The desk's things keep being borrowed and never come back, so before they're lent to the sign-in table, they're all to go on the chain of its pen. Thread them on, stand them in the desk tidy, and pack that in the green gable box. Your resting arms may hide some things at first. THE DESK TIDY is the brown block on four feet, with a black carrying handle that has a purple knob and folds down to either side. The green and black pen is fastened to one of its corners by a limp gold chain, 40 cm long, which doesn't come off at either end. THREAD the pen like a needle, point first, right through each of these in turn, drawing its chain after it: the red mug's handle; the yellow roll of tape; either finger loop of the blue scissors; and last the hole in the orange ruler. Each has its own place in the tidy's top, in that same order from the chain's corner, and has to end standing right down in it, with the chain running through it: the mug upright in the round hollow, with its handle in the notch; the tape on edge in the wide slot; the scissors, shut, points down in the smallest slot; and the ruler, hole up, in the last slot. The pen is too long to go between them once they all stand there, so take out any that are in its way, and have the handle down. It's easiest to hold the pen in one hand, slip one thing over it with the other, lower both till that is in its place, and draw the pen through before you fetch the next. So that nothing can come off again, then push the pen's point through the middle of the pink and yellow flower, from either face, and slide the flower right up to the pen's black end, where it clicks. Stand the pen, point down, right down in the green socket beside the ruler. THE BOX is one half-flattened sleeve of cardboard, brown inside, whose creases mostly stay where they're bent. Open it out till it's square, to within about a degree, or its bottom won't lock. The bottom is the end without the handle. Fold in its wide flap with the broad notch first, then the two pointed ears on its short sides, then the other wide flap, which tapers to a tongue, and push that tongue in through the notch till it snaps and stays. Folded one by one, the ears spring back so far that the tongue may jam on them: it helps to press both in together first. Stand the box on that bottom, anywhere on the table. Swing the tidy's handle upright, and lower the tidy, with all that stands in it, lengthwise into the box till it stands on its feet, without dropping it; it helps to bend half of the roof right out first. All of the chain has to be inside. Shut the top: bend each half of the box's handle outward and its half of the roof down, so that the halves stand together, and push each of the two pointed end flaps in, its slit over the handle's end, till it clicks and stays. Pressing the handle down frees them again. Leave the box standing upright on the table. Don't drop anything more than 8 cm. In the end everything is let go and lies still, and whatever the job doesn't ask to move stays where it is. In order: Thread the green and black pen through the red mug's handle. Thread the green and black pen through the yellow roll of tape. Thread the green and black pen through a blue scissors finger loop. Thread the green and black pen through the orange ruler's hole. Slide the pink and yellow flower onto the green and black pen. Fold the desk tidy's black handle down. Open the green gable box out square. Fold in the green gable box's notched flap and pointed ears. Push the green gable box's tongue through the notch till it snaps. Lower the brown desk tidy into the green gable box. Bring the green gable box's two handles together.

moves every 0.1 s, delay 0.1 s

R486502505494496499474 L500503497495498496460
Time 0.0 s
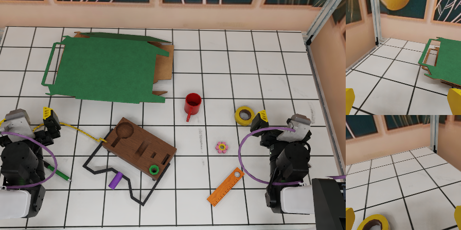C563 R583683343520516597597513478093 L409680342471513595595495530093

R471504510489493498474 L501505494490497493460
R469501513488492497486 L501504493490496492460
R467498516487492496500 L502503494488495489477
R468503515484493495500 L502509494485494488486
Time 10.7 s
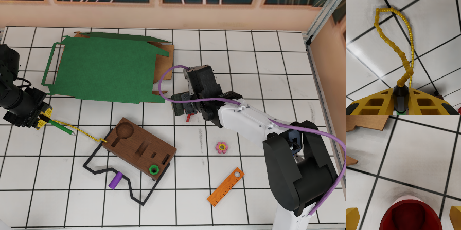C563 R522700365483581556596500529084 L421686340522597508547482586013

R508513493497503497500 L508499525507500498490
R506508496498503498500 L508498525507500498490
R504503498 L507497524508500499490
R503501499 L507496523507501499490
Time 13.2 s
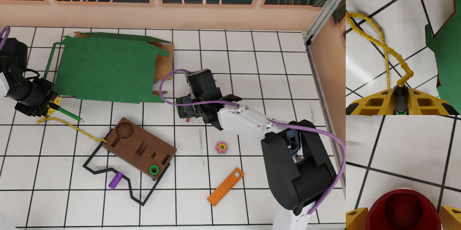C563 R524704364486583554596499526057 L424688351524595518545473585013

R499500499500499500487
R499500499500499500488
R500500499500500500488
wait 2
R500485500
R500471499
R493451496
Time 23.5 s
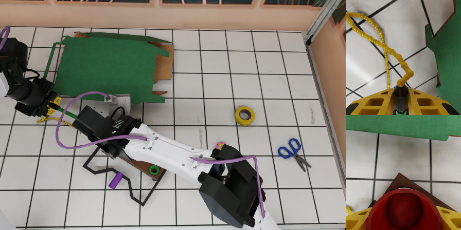C563 R472693338499581558600497506049 L424689351524595518545473585013

R500510500497499501490
R500510500497499501490
R500510500497499501490
R500510500497499501490
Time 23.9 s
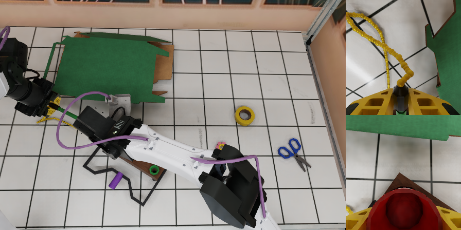C563 R472693338498581559600498506049 L424689351524595518545473585013

R500510500
R500510500
R500510500
R500509500
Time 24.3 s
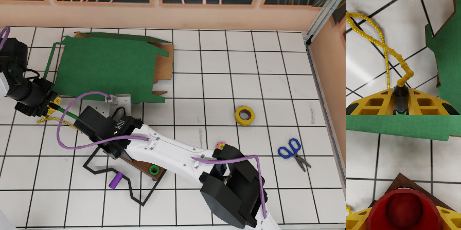C563 R472693338498581558600498506049 L424689351524595518545473585013

R500510500
R500510499
R500510500
R500509500
R500510500
R500510499
R500505500498500500490
R500501500500500500490
R501501500500506500490
R501501500500511500490
R501501501500511500490
R502501503500509499490
R502503502501507499490
R501505502501505499490
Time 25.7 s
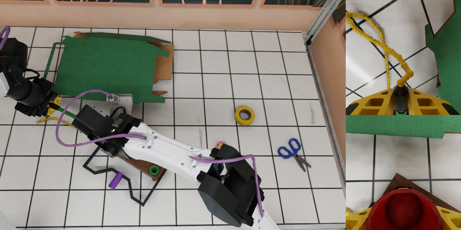C563 R472693339501582557600499500049 L424689351524595518545473585013

R501506502502504499490
R501508503502504499490
R502506502502503498490
R502503502502503498490
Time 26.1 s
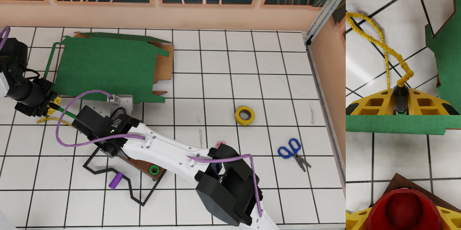C563 R472694339501582557600499499049 L424689351524595518545473585013

R502503502502503498490
R502503502502503498490
R502503502502503498490
R502503502502503498490
R502503502501503499490
R502503502
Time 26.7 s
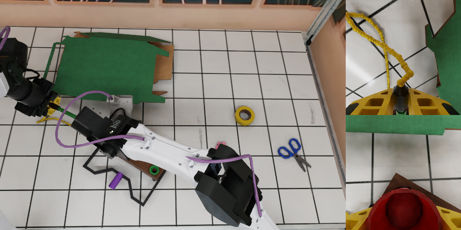C563 R472694339502581558600498498049 L424689351524595518545473585013

R501503502
R500504501
R500503500
R499503500
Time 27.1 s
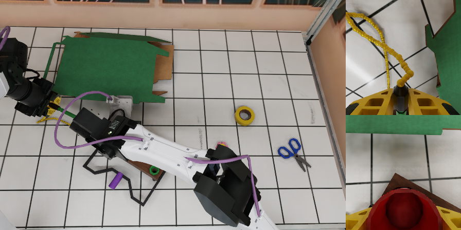C563 R472694338504581559600498497049 L424689351524595518545473585013

R499503500
R499504500499500500516
R499503500499500500516
R499502500499499500512
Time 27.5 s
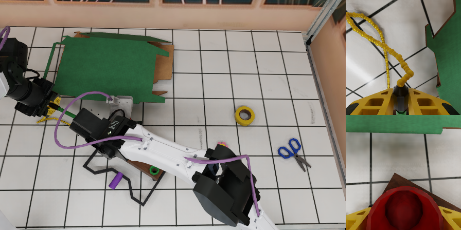C563 R473696338505581558600496496058 L424689351524595518545473585013

R498490500
R498488500501499503500
R498489500
R498474500
R498459500
R498452501501499503500
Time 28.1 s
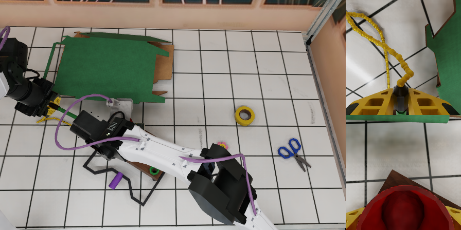C563 R473698338506581558600495496064 L424689351524595518545473585013

R499446498503494503500
R504447494503490502500
R507454489504483502500
R508464486505478502500
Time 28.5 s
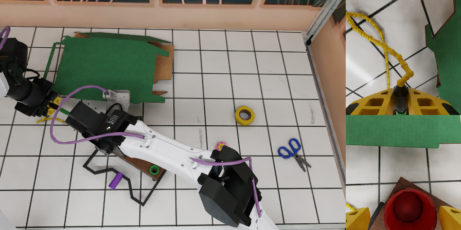C563 R472686338501581559600498500064 L424689351524595518545473585013

R506476486506474502500
R497479491508472505500
R492479494509472507500
R490477496510472509500
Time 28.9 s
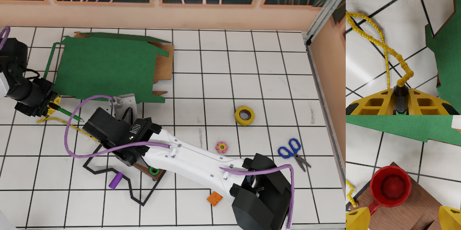C563 R478682332490580559597495522064 L424689351524595518545473585013

R490476496511471510500
R489475495511471510500
R489476494512471510500
R488476494512470510500
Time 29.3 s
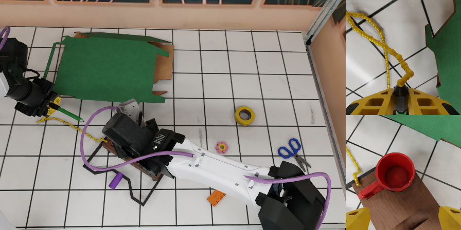C563 R480682328474578557589497545064 L424689351524595518545473585013

R489478492512470510500
R489478492512470511500
R489479491512470511500 L508502496
R489480491512470511500 L517505492
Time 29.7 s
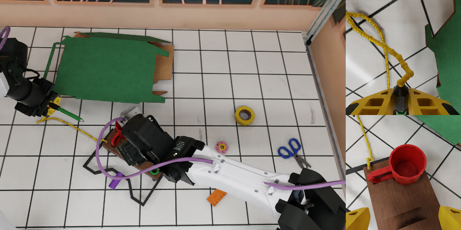C563 R481682325458575551575497566064 L424689351524595518545473585013

R488487492512471511500 L525508488
R487493492511473511500 L529505487
R484500496510480510500 L526498491503499501490
R482501499509486510500 L520492495505498501490
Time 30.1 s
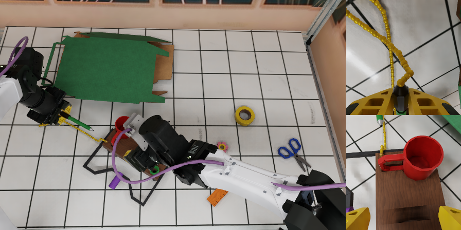C563 R482685322446572544560497580064 L431694346525596512548477585013

R481500503508491510500 L516490497506497501490
R484500504506494508500 L510490498505497500490
R487503504505495506500 L508491498504497500490
R488503504505496506500 L507491499504497500490
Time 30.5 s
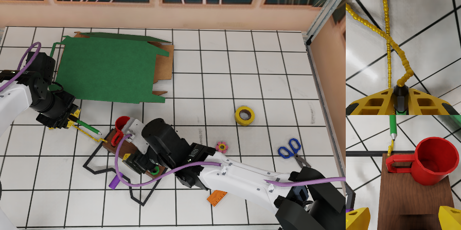C563 R480689322440568541553496585064 L437695344525596513548476584013

R489504504505496506500 L509491497504498501490
R490505503504496505500 L509491497504498501490
R490504502504496505500 L508490497504498501490
R490503503504497505500 L507490498504497500490
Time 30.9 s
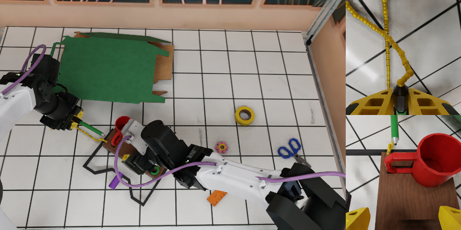C563 R479692322439567541553496585064 L439696343525596513548476584013

R491503503504497505500 L507490497504497500490
R491502502504497504500 L506490498504498500490
R492499501504497504500 L504489499504498501490
R492497501504497504500 L502489500504498501490
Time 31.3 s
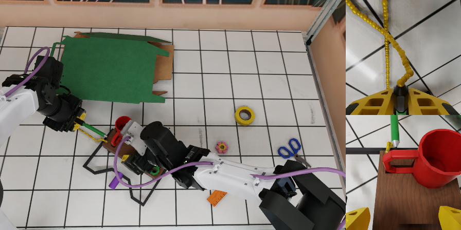C563 R478694323439567541553496585064 L441697343525596513548476584013

R493496501504497504500 L501489500504498501490
R493496501503497504500 L501489500504498500490
R493497501503497504500 L501489499504498500490
R494497500503497504500 L501490500503499500490
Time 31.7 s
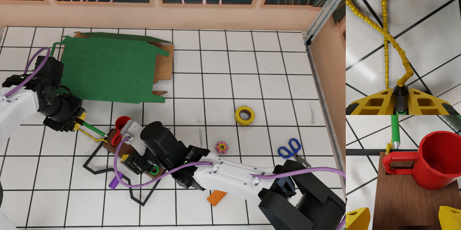C563 R478694323438566542553496585064 L441696343525596515547475584013

R495497500502497503500 L501494500
R496497500502498502500
R497497501
R499498501
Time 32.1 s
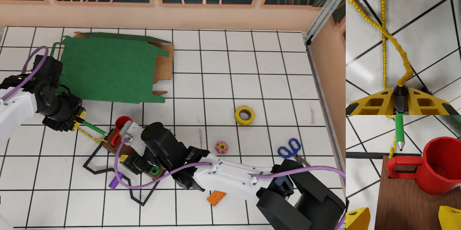C563 R477693323435564542551495586064 L441694343525595517547473584013

hold
hold
hold
R500500500499500500461 L502501500501499503490
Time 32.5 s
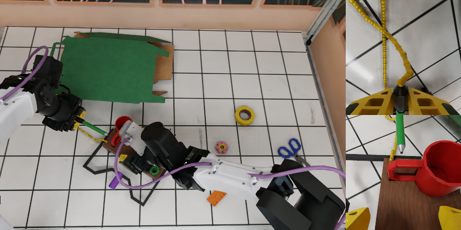C563 R476693323435563542550495586064 L441694343525595517547473584013

R500500500499500500461 L505501499503499506490
R500500500499500500480 L508502497502499504490
L509501496
R498503502 L508501498501499499490
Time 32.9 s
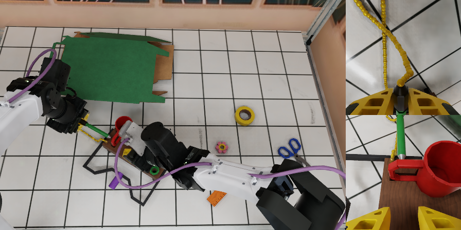C563 R476693323434563541550495587025 L444695341521596517548474584013

R496505504 L508501498
R494507506 L510501497500500498490
R491503508 L512501496499501497490
R490495509502500503500 L515501495499501496490
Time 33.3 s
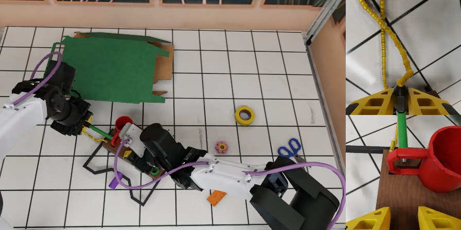C563 R477697322436566540550496587025 L446696340522596517548474584013

R490490509503500504500 L517502493499501495490
R492490507502500503500 L520502492498501494490
R493490506502500503500 L521501491498501494490
R494490506502501503500 L516499494499501494490
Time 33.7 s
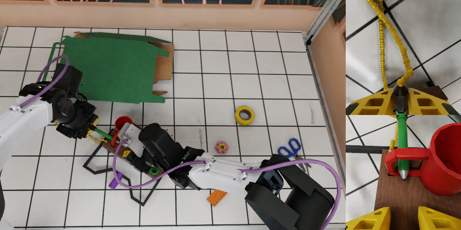C563 R476698323436566540550496587025 L449697338523596516549475583013

R494490506502501503500 L515499494498501494490
R495490506502501502500 L514498494498501494490
R496492505 L515497494499501494490
R498496503 L513497495499501495490
